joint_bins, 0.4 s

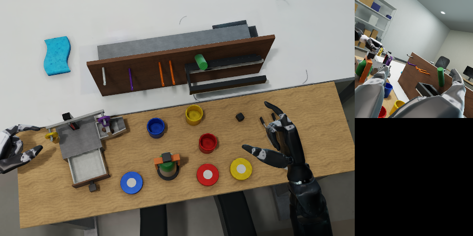R joints -3 -9 0 -15 8 -12 5, 399 -140 205, 38 89 24, 77 -45 45, 92, tips 6 75 176, 8 181 181, -6 95 121, -25 98 124, -43 98 120. L joints -19 52 -8 26 -33 -11 -31, 466 365 111, 10 -99 -11, 99 10 6, 37, tips 4 112 164, 5 172 168, 14 112 108, 34 115 106, 51 120 104. Camera 182 60 1021, 31 -4 -95, -13 -99 0

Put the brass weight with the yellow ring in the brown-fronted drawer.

128 128 128 128 128 128 128 255 128 128 128 128 128 128 128 128 128 128 128 128 128 128 128 129 124 128 122 133 131 132 118 128 128 128 128 128 128 128 128 128 128 128 128 128 128 128
